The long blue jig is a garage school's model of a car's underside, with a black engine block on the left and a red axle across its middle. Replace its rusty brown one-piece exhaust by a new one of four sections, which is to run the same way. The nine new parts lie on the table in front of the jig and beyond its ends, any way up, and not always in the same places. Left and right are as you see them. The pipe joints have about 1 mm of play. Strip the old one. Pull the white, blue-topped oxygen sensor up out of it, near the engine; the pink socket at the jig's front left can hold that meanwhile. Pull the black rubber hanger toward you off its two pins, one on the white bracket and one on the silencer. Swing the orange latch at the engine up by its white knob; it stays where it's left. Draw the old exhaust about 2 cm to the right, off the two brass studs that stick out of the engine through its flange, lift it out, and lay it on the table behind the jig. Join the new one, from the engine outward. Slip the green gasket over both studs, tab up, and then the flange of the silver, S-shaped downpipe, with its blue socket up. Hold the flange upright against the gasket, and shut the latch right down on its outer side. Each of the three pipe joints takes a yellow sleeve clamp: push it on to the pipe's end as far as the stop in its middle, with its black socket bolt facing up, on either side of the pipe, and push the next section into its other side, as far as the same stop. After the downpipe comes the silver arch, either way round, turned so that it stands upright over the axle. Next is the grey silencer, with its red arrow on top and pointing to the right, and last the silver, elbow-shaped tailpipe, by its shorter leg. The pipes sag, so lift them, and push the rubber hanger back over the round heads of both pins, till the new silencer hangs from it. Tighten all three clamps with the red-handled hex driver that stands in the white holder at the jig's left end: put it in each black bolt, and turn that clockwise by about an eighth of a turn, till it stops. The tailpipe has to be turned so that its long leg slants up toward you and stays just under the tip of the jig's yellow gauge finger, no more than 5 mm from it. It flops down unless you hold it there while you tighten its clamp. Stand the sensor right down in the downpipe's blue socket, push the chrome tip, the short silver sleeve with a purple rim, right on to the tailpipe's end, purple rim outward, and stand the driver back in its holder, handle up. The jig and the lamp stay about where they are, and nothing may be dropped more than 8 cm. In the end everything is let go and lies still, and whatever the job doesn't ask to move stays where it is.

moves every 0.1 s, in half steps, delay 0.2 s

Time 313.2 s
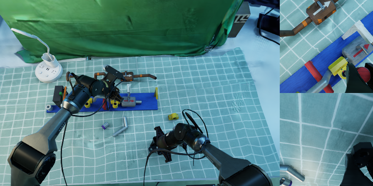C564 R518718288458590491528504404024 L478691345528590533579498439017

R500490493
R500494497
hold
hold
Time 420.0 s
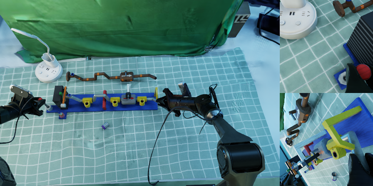C564 R524705338434568533545571446014 L396699338531572562589500455017

R502502503492500503490 L500506500
R502500503491500501490 L500506500
R501500502491498501490 L500506500
R501500502492498503490 L500504500
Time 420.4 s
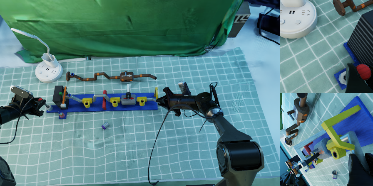C564 R524705338433568530545569443014 L396700338531572562589500455017

R501500502494498502490
hold
hold
hold
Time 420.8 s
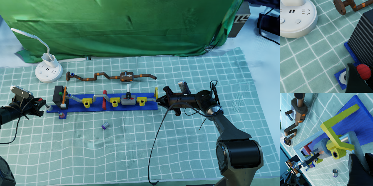C564 R525705338433569527545567441014 L396700338531572562589500455017

hold
hold
hold
hold
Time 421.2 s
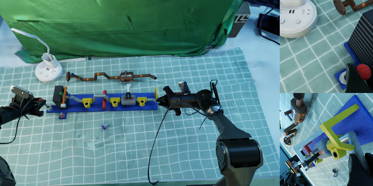C564 R525705339433569527545567441014 L396700338531572562589500455017

R501500502503500500490
R500500500506502501490
R500500500507500500490
R500500500510500500490
R499500498507500500490
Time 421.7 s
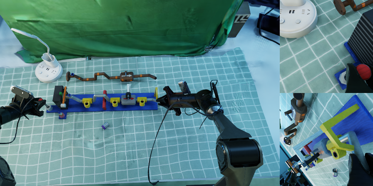C564 R525705339432568527545568441014 L396700338531572562589500455017

R499500498507502500490
hold
hold
hold
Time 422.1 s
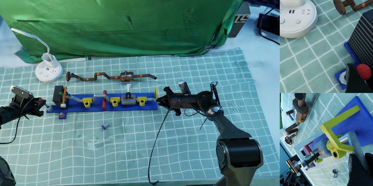C564 R525705339432567529544570443014 L396700338531572562589500455017

hold
hold
hold
hold
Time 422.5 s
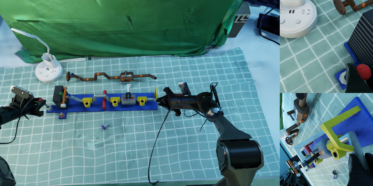C564 R525705339432567530544570444014 L396700338531572562589500455017

hold
R499500498498500501507 L500504500
L500510500
R500500500500500500514 L500518500
R500500500500500500513 L500522500
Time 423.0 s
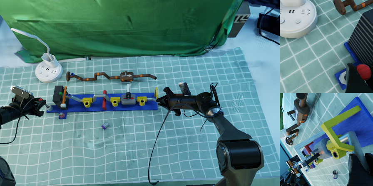C564 R525705339433567531544570444015 L396701338531572562589500455017

R505494494498498501507 L498520501
R509490486496496501500 L500518500
R518478477496494501500 L500510500
R525470470496492501500 L500506500
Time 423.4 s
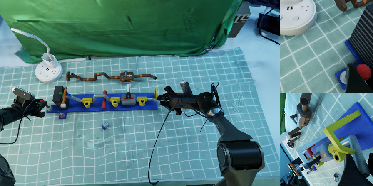C564 R527703340434567534543571444026 L396704338531572562589500455017

R524472468496492501500 L500502500500498500520
R518480470496492501500 L500502500500498500520
R507492475494492502500 L497494495500500500514
R499502478493492500500 L495488489
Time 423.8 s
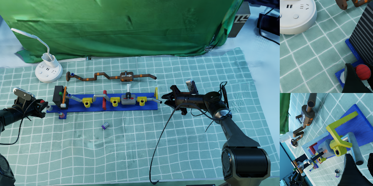C564 R532698338434566535542571444026 L396705338531572562590499456035

R494508482493492500500 L491474477
R494508485494492499500 L488462467498500501500
R494506485496492501500 L493458463497498507500
R494506485496492501500 L499462464495494513500
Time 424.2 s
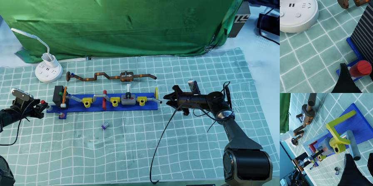C564 R532697337433567533543571444026 L393701335530572562590501457036

R495506489497494500500 L509476471493488525500
R497506492 L511486477492480533500
R498504497 L517494483498474541500
R498504497 L518496484505470545500
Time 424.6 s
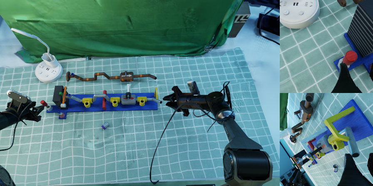C564 R532698336433567531544570444026 L395698331520577561592508461036

R498502497 L521500485518470542500
R499502498 L522500486528472536500
L526504489540478521500
L529504492546484509500
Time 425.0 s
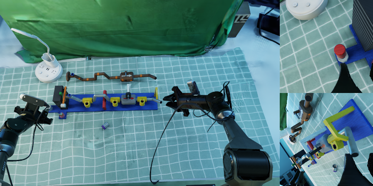C564 R532698336433567531544570444026 L400701326490575565592532478036

L522496499538494502500
L524498500538498485500
L533504498539504472500
L540516494536504457495
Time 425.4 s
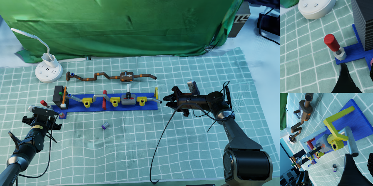C564 R532698336433567531544570444026 L403704324484564575592537489036

L541524492530504449495
L536522496521504450500
L530516498515504455500
L523508501511502467500
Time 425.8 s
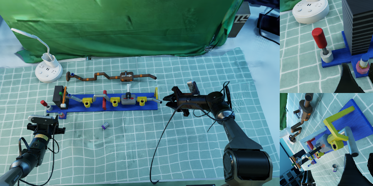C564 R532698336433567531544570444026 L408709322498553585599515493032

L517504500505502477500
L511500502505502487500
L508498501503502493500
L508496501
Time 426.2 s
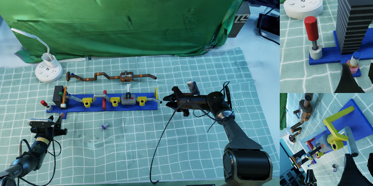C564 R532698336433567531544570444026 L410711322505550586600501494032

L506496501
L506496501
L506496501
L506496501
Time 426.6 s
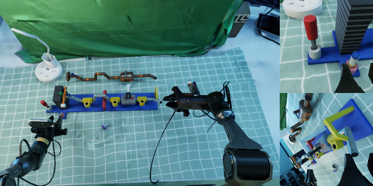C564 R532698336433567531544570444026 L410711322505550586600501493032

L503496500
hold
hold
hold
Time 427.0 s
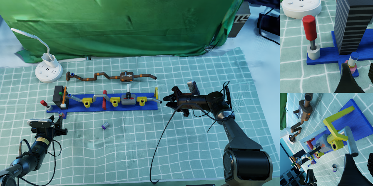C564 R532698336433567531544570444026 L411711322506550586600500493032

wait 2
L500502507
L502506516
L502510523
L501510529
L499508530
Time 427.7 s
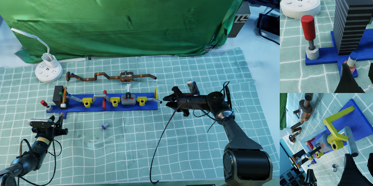C564 R532698336433567531544570444026 L411712323507550586600499493032

L499506523
L498506521
L501506522
L500506524
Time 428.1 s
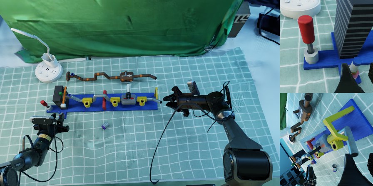C564 R532698336433567531544570444026 L411713326507550586600499493032

L500504520
L499504516
L499504513
L499502513504500502489
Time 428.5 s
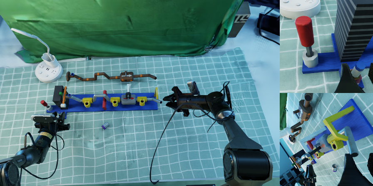C564 R532698336433567531544570444026 L411714328507550586600499493032

L500500510504500502489
L499498508501500502494
L500500507
L499502506
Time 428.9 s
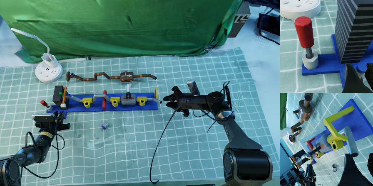C564 R532698336433567531544570444026 L411714329506549587600499493021

L500502503
L498504501
L498504501
hold
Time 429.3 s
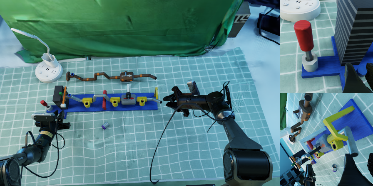C564 R532698336433567531544570444026 L411714330506549587600499493021

hold
hold
L500500500501500502479
L500500500500500500479
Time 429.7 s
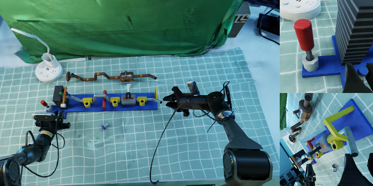C564 R532698336433567531544570444026 L411714330506549587600500493021

L500500500502500499491
L500500500502500499491
L500498500502500499491
hold
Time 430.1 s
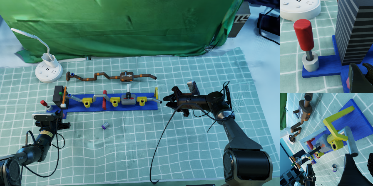C564 R532698336433567531544570444026 L411714330506549587600500493010

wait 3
L502496499
L500494500
L500486500
L497480500
L498468497
